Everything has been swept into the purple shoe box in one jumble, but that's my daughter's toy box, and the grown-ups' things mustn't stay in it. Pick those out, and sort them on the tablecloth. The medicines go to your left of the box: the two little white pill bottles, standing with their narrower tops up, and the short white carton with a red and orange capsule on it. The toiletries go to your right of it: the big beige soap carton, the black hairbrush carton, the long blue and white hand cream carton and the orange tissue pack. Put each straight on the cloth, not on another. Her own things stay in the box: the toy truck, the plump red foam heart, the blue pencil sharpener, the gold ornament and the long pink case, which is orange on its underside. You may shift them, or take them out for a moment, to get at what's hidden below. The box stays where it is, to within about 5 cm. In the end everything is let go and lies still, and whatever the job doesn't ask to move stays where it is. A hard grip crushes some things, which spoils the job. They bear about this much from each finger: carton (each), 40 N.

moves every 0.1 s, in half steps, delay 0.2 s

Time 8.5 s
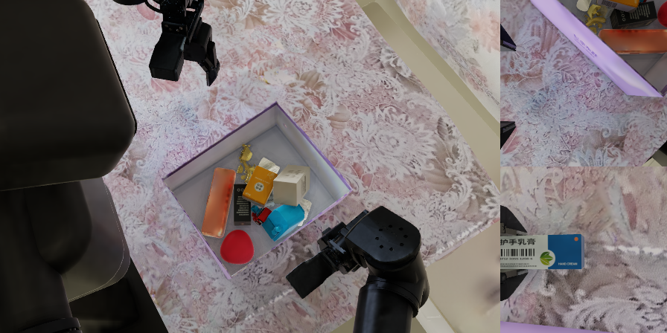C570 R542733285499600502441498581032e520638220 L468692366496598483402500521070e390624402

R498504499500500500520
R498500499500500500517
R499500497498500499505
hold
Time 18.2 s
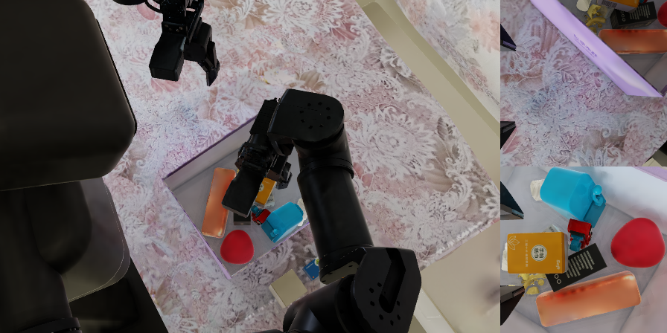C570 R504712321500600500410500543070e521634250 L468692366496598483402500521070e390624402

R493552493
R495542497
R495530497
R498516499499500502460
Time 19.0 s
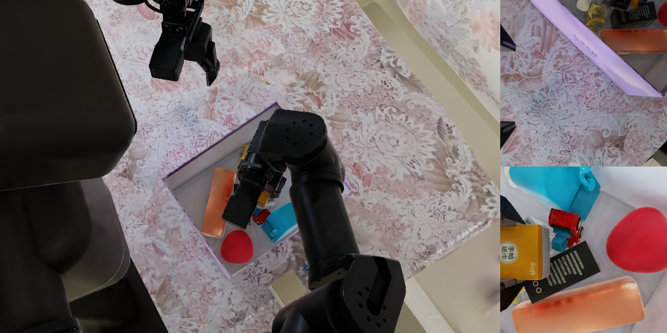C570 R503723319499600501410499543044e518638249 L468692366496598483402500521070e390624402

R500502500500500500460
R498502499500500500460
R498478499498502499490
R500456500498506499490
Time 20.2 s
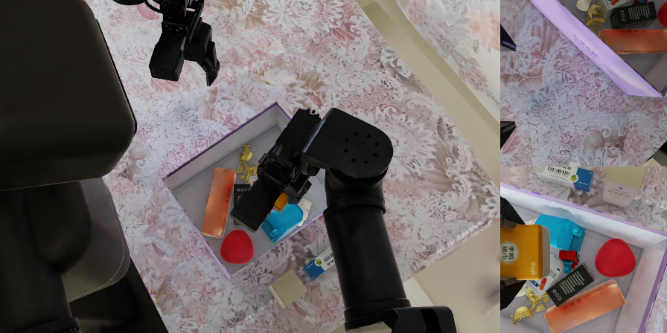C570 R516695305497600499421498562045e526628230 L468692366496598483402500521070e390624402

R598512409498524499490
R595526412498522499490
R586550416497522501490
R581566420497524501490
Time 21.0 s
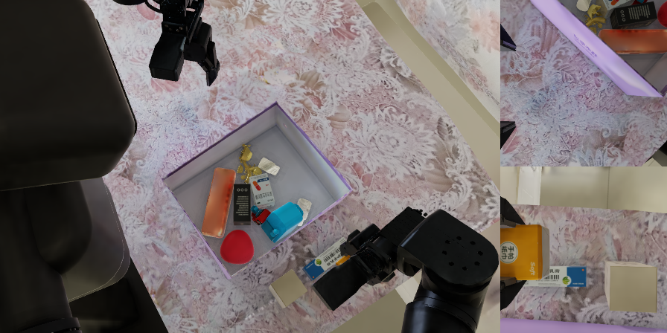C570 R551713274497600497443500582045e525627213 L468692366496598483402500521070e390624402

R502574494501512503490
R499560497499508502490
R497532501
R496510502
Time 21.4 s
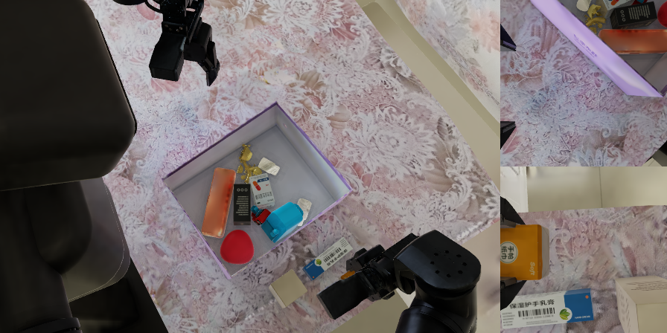C570 R553728270495600497452500587045e523633217 L468692366496598483402500521070e390624402

hold
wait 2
R501508503
R502518501
R498522499
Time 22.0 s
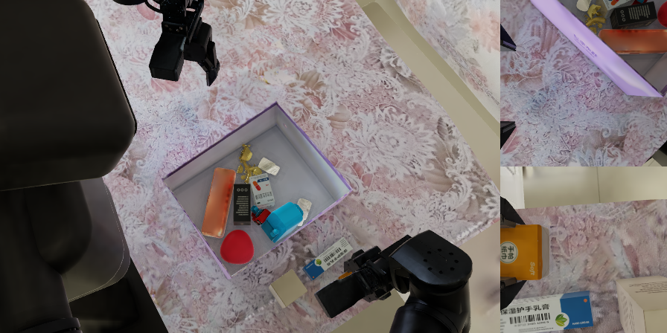C570 R553730271495600497452500588045e522634218 L468692366496598483402500521070e390624402

R497518501
R499510502500500500524
R499504502500500500525
R500500500500500500521
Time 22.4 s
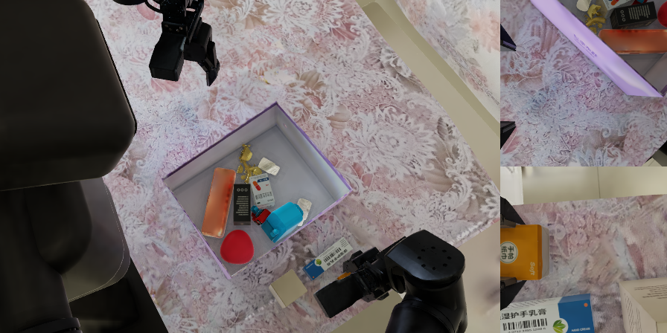C570 R553734271495600497452500588047e522635220 L468692366496598483402500521070e390624402

R500500500500500500506
hold
hold
hold
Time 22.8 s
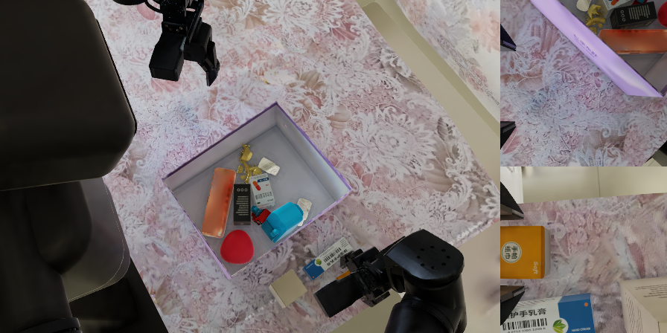C570 R553734271495600497452500588068e522635219 L468692366496598483402500521070e390624402

R500470500500504500500
R502440501499508497500
R498410506502514494500
R488392511503516492500
R459398528503518492505
R435410543503518492505
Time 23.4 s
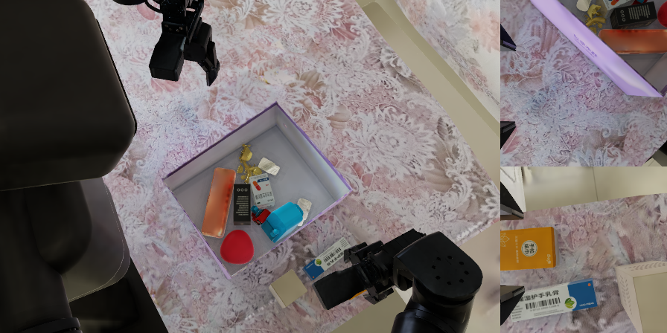C570 R551717273498600497461502592068e521633211 L468692366496598483402500521070e390624402

R407438555503516495512
R398458561503516495509
R386480568503516495514
R384494571503514495510
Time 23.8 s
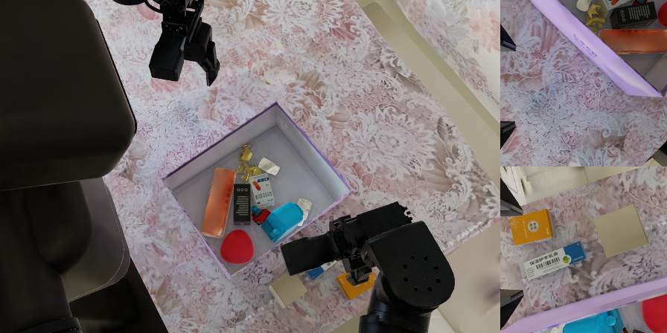C570 R536703283503600497475503597079e517634205 L468692366496598483402500521070e390624402

R379508572504514498515
R379518572504516498510
R382530570504516498515
R384540569504514498510
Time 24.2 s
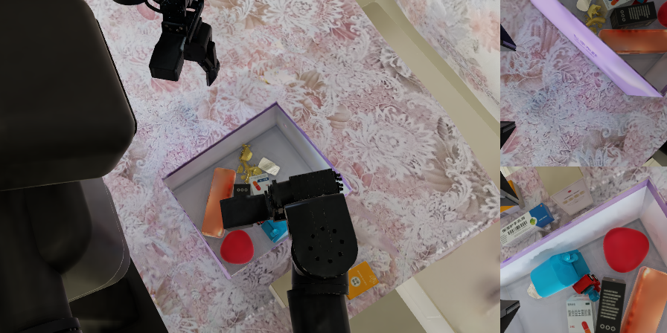C570 R515703297509600498490503599095e512645212 L468692366496598483402500521070e390624402

R396548558501512498507e463546569
R409552549500512500500e468536565
R446552533499508497500
R464552521501506498500
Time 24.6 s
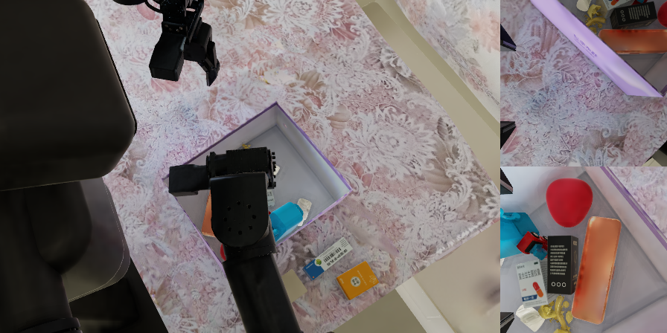C570 R496712309512599499501501600105e504655224 L468692366496598483402500521070e390624402

R484532506
R490510500
hold
hold
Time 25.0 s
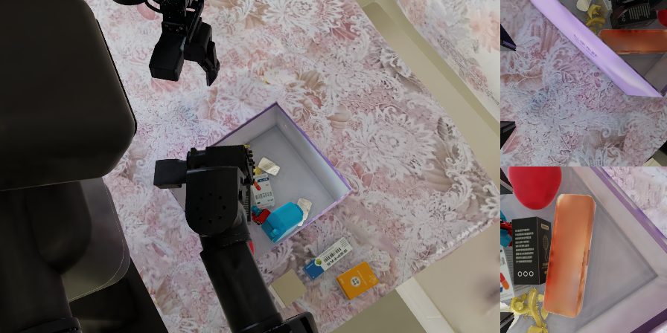C570 R492718312513599499504501600105e500658228 L468692366496598483402500521070e390624402

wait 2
R504520501502494504500
R510542500506490506500
R516550494502496504500
R513550495
R504540498
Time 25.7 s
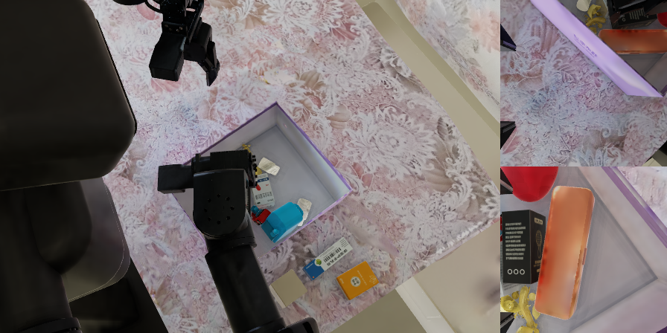C570 R493725312510600502500498600105e500658227 L468692366496598483402500521070e390624402

R498530499
R498516499500498500460
R498506499500498500460
R500500500500500500460
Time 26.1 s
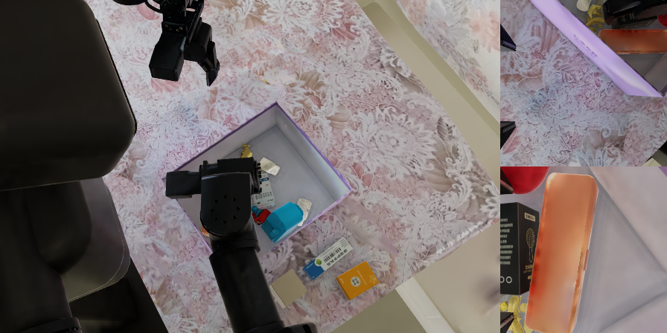C570 R494731312510600502500498600098e500659228 L468692366496598483402500521070e390624402

R501500498500500500460
R501500498500500500460
R501500498500500500460
R501478498
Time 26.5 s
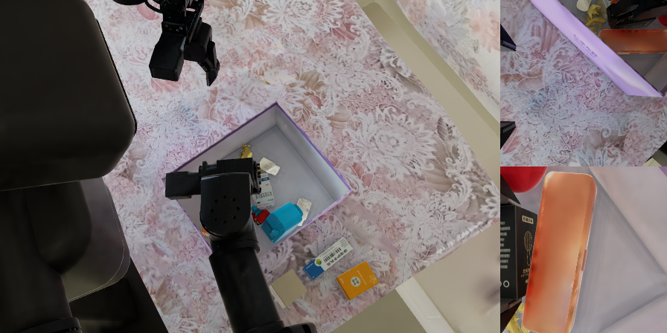C570 R494731312510600502500498600084e500659227 L468692366496598483402500521070e390624402

R501454498
R504420498500494500490
R506398492501490498490e543466486
R513384477504482498490e555452469
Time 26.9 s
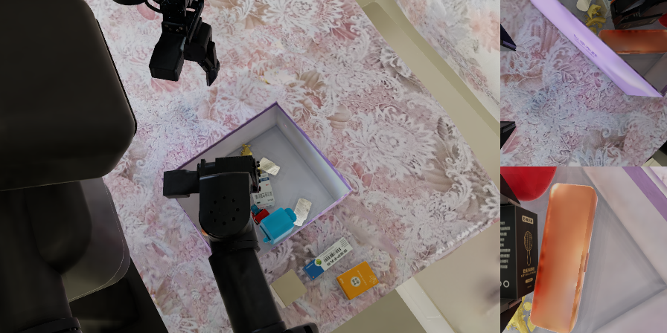C570 R493723310509600501498500600084e503656225 L468692366496598483402500521070e390624402

R516380458504476498490
R524386439502476497490
R525394427502476497490
R527408410502476497490e541410407
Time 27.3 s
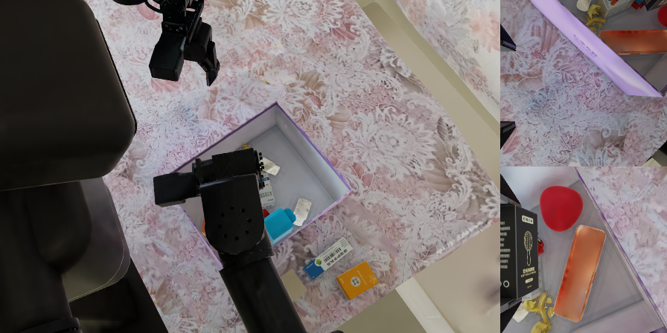C570 R494700302508600503483499598084e511647216 L468692366496598483402500521070e390624402

R531420398502478497490e530396392
R537446385500478493490
R536466379500478493490
R531508376499478494490
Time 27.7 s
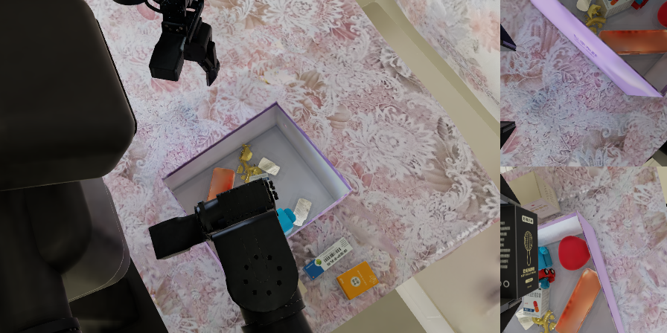C570 R498685282508600506465497594084e514630196 L468692366496598483402500521070e390624402

R533538380499478494490
R522576396498480496490
R517600415498480496490
R504618437496484499490
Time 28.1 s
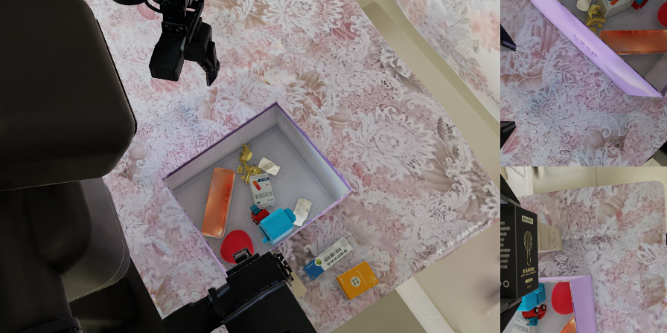C570 R505692261512599510448498586084e507616177 L468692366496598483402500521070e390624402

R500624454497490501490
R491614474499494502490
R490602483
R491580496
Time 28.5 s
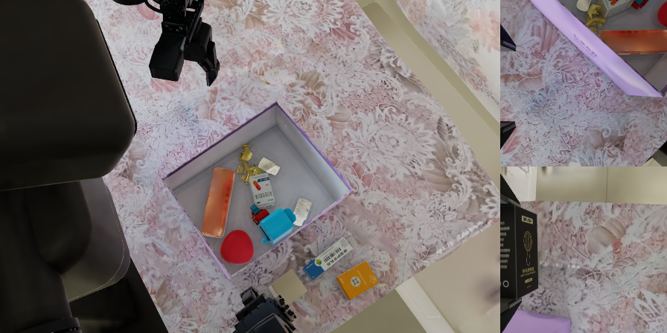C570 R507715251513599510441500581084e503617174 L468692366496598483402500521070e390624402

R491564499e494540515
R494534501e493526507
R490512500
R496500502
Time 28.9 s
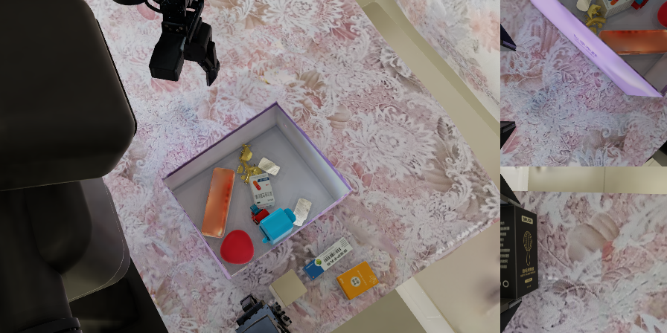C570 R506728250512599509441500581084e502624177 L468692366496598483402500521070e390624402

hold
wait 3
R499508502499500504490 L517496478503496499500
R499518502499500509490 L535492456504492501500
R504518501498500506490 L557498420502488497494
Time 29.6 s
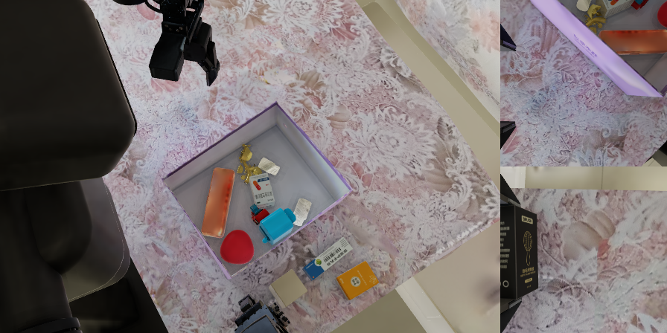C570 R505729250510599509441499580084e502625177 L469692366495599485402498519070e393628400

R506514502 L571504406505486496494e591606451
R502508501500500500520 L575514389502486497494e613596444
R500504500500500500520 L578522391504486498500
R498502499500500500517 L576534392504484501500
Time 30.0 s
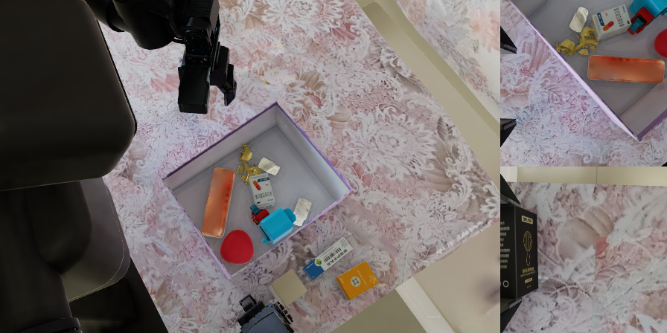C570 R505731250508599509441498580085e503626179 L481694350498599490400499508064e408645392

R500502500500500500506 L575540396507486500500e656510463
R499480497 L569552409510488500500e633512445
R498460496 L566562417511486498500
R502440497 L548572433509486501500
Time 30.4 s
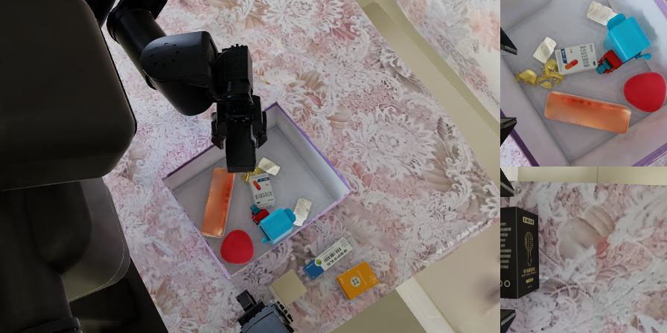C570 R505730250507599509440497580102e503625178 L496702330499600494400499494063e432654381

R503430495 L533576448506488502500
R505436496 L517570471506490502500e531510458
R507446497 L502562482503492502500e520504475
R506470499 L503530495
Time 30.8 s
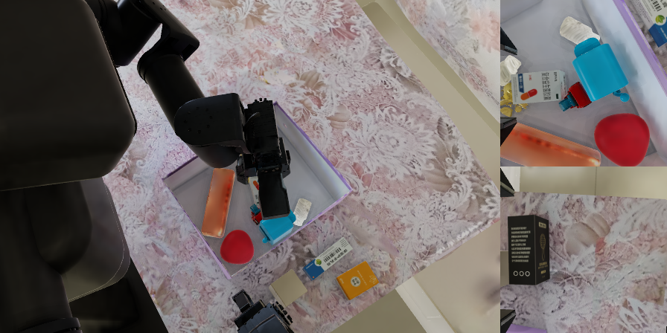C570 R504718250507599509441497580102e502620175 L504717319499600498401499484063e443659368

R506490499 L499510497
R504498498 L498502496
L498502496
L498502496
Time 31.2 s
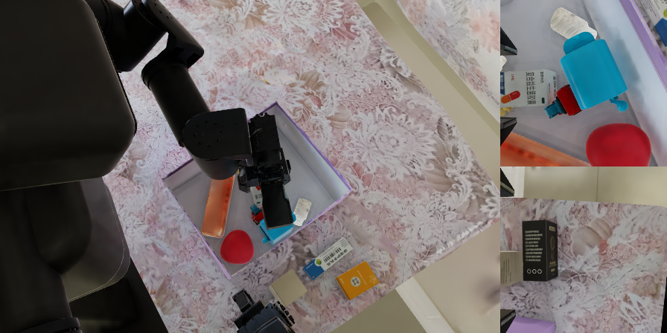C570 R504714250507599509440497580102e502617174 L505721319499600500402499483063e445659366

L498502496
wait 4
L499520497500496500500
L499540494502492501500
L495550497501494503500
L498548499
L499538502
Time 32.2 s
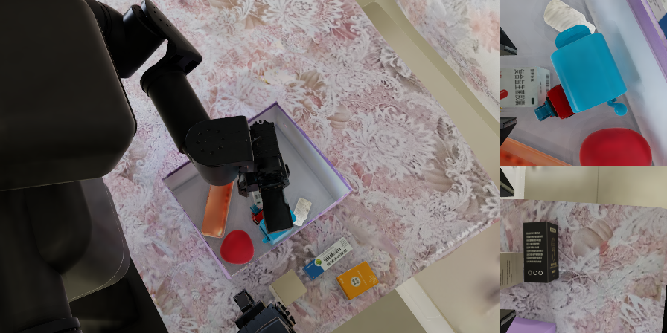C570 R505714250508599509441498580102e502617173 L504728318499600500402499480063e444661363

L499528502
L499514502500500500460e503498502
L500502500500500500460e506496506
L505496503501500498460
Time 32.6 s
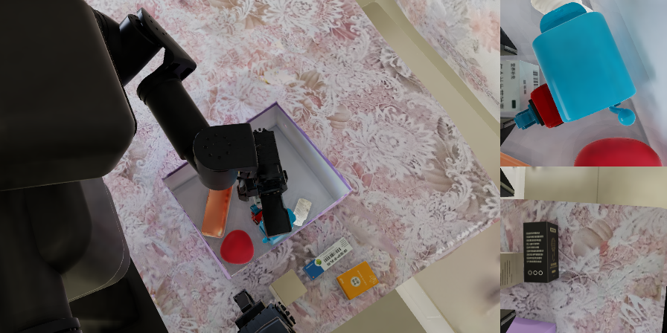C570 R505714250508599509441498580102e502617173 L503734317498600499402498480051e442662361

L504498505500498500460
L504498505500498500460
L504498505501500498460
L502474504
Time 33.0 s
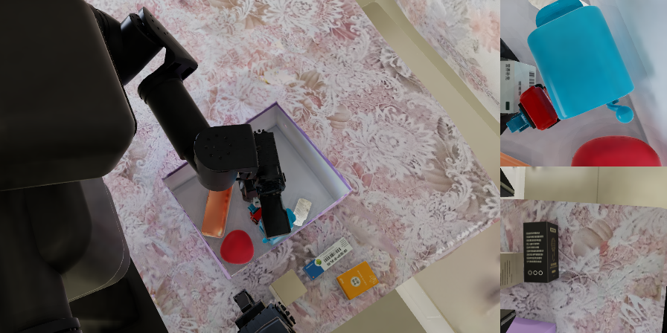C570 R505714250508599509441498580102e502617173 L504734317498600500402498480041e443662361

L502452504
L502422508
L499402519
L496390541
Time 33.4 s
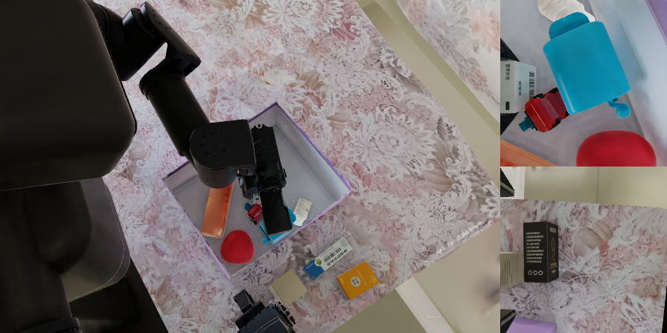C570 R505714250508599509441498580102e502617173 L503725318498600500402498479041e445659366

L491388559
L487394576e511422594
L483402585e505408600
L480414600
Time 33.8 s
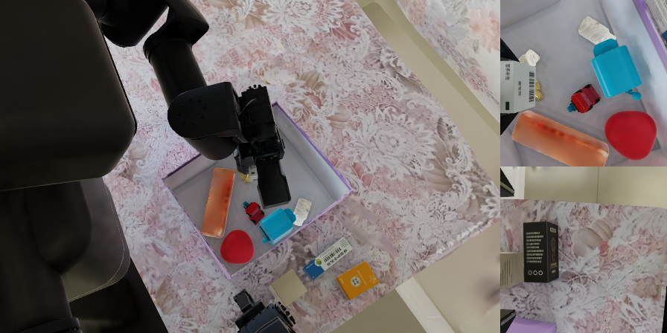C570 R505714250508599509441498580102e502617173 L500704329497600499402497479041e446649380

L477426610
L472466616
L472496624e391450564
L468550604e403470540
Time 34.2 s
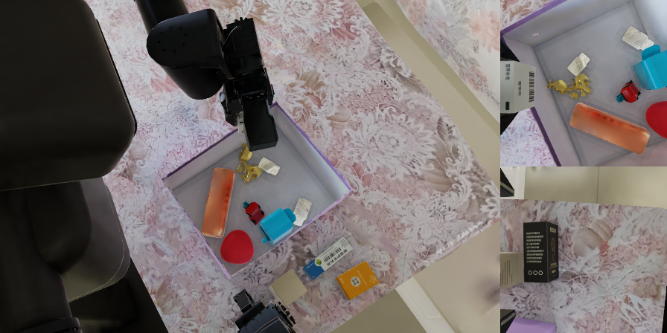C570 R505714250508599509441498580102e502617173 L495690350499600500402499481041e437636396

L476584585
L475616555
L481624538
L485616519
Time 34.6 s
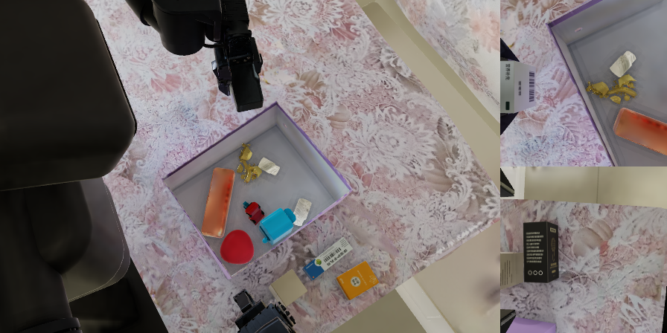C570 R505714250508599509441498580102e502617173 L491705368501600500402501480041e422633402

L488602507499498502490
L490582500
L489568498
L495536497
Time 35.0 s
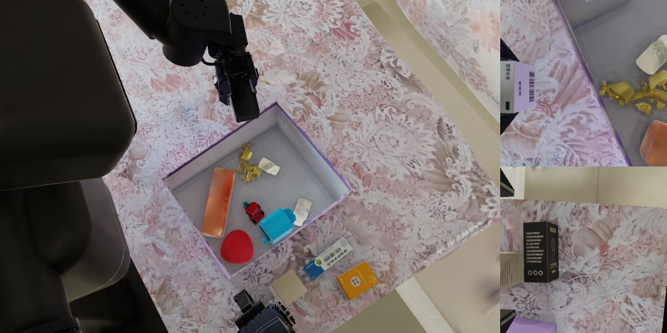C570 R505714250508599509441498580102e502617173 L490725371500600500402501479041e420638399

L495512497
L498502496
L498502496e493508496
L498502496
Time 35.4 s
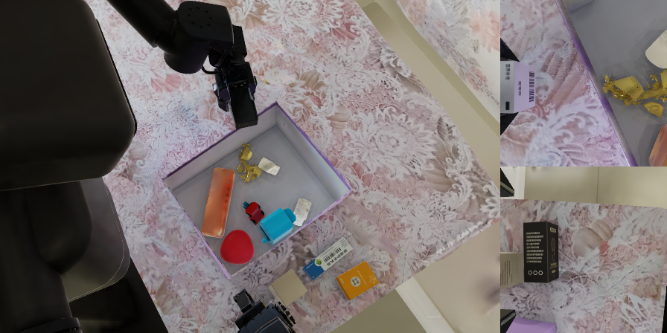C570 R505714250508599509441498580102e502617173 L490730371500600500402500479041e420640398

L498504496
hold
hold
hold
